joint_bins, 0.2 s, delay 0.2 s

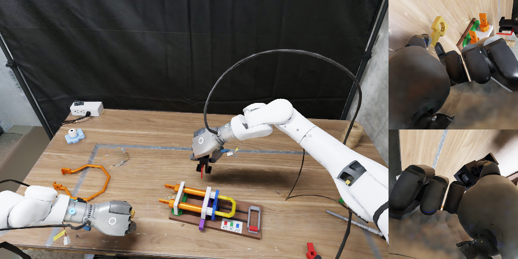R joints 2 -29 -57 -79 -70 57 17, 580 27 129, 55 -11 -83, -19 -98 0, 28, tips -72 -144 230, -70 -182 231, -31 -138 134, -12 -143 127, 7 -146 125. L joints 85 77 -6 -110 112 -30 53, 362 274 52, 62 -5 -78, 4 -100 9, 10, tips -47 161 216, -49 180 218, -18 147 127, 0 152 117, 17 159 112. Camera -65 50 836, 75 2 -66, 4 -100 1

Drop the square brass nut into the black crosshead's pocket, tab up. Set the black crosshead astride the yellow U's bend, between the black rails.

120 105 138 94 157 125 152 0 128 128 128 128 128 128 128 128 128 128 128 128 128 128 128 103 114 135 134 85 98 92 0 128 128 128 128 128 128 128 128 128 128 128 128 128 128 128
